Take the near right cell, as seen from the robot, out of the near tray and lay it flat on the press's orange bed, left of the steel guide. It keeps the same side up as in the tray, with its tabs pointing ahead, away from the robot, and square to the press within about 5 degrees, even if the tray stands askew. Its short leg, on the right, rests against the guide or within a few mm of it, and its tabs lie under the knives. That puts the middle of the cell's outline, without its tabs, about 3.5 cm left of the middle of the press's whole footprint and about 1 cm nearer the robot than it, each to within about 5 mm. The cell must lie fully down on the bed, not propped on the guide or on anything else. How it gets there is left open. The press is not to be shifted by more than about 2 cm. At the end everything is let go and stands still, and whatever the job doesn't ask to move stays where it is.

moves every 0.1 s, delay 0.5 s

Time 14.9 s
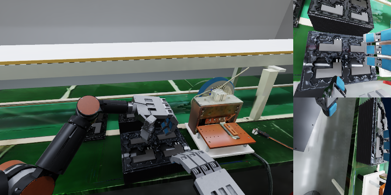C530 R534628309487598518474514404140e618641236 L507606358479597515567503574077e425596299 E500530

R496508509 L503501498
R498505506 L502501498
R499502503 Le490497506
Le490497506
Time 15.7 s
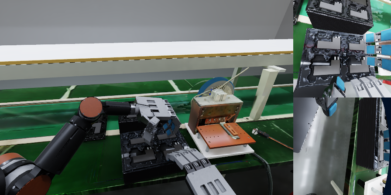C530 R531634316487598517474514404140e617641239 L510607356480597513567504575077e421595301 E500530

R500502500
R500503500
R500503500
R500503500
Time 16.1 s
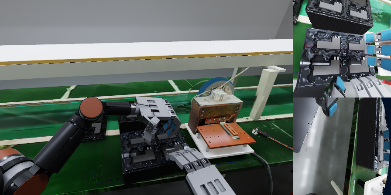C530 R531634316487598518474514404140e617641239 L509607356479597514567504575077e419595302 E500530

R500503500e499500491
R500503500e499500489
R501503500
hold
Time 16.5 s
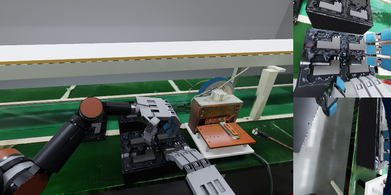C530 R531635316487598517474514404140e617641239 L509607356479597514567504575077e419595302 E500530

R500502500
R500503500
hold
R500501500e498500491
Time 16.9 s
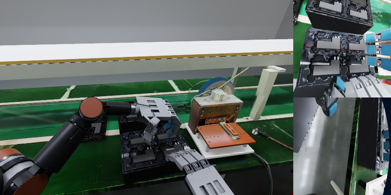C530 R531636316487598518474514404140e617642237 L509607356479597514567504575077e419595302 E500530

R500502500e498500490
R500502499
R500502500
R500500500
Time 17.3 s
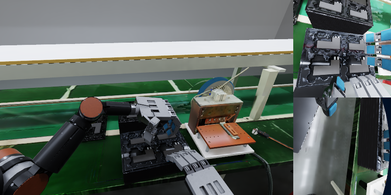C530 R531637316487598518474514404140e617641236 L509607356479597514567504575077e419595302 E500530

hold
hold
hold
hold
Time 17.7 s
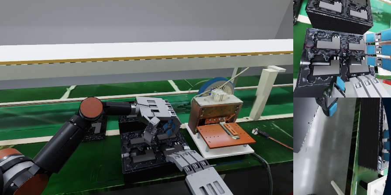C530 R531637316487598518474514404141e617642235 L509607356479597514567504575077e419595302 E500530

hold
hold
hold
hold
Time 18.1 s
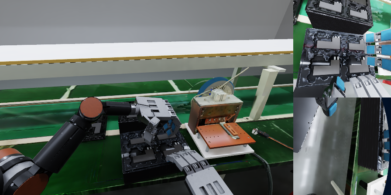C530 R531637316487598518474514404141e617641235 L509607356479597514567504575077e419595302 E500530

R500500498 L499506500
R500499495 L499512500
R499498494 L499514499
R499498494 L499512499e488503503
R500500494 L499511500e487501505
R501501494 L498511501
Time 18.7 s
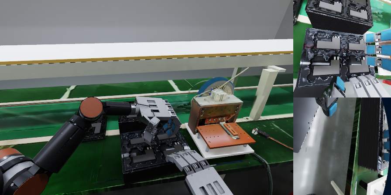C530 R531637316487598518474514404141e616641234 L509607356479597514567504575077e419595302 E500530

R502502494e501499487 L500510500
R502502494e500499486 L500510500
R502502495 L500508499e492501502
R500502497 L500507499e491499504
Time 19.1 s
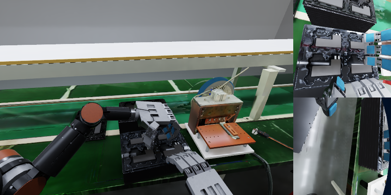C530 R531637314487598518474514404141e616641232 L509612356479597514567504575077e417597302 E500530

R500503499 L499507501
R500503499 L499506500
R501503499 L500505500
R500503499e500499492 L500505500
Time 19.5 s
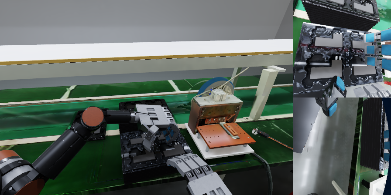C530 R531637311487598518474514404141e617641228 L509616356479597514567504575077e415599301 E500530

R500503499e499499491 L500505500e493499503
R501502499 L500504500e492498504
R500502500 L499503500
L500503500
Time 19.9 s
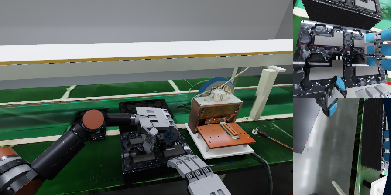C530 R531638310487598518474514404141e617641228 L509619356479597514566504575077e413599302 E500530

R500501501 L500503500
R500500502 L500503500
R500500502 L500503500
R500500502e497499494 L500503499e494498503
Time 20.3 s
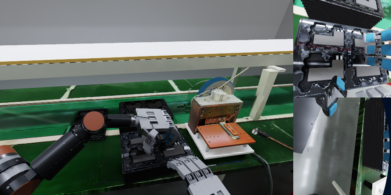C530 R531639310487598518474514404141e617641226 L509621356479597514567504575077e411599303 E500530

Re497499493 L500503499e494497503
R500501501 L499503501
R499501502 L500502500
R499500502 L500502500
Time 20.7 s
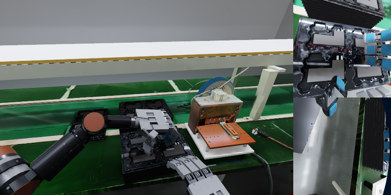C530 R531639311487598518474514404141e617641226 L509622356479597514567504575077e411599303 E500530

R500500502 L500503500
L500503500
R500500502 L500503500
hold
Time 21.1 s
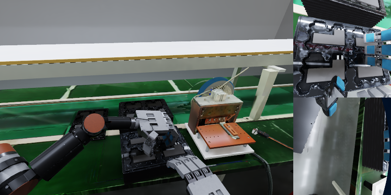C530 R531639311487598518474514404141e616641225 L509623356479597514566504575078e410599303 E500530

Re498499495 Le496498502
Re498499494 Le496498502
hold
hold
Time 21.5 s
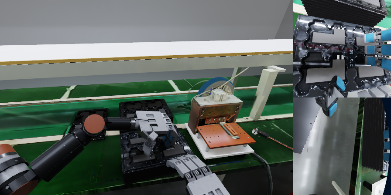C530 R531639312487598518474514404141e616641225 L509624356479597514567504575078e410599303 E500530

hold
L500501500
L500502500
L500502500
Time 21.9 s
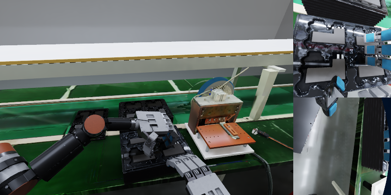C530 R531639312487598518474514404141e615641224 L509624356479597514566504575078e409599303 E500530

L500503500
L500503500
L500502500
L500502500
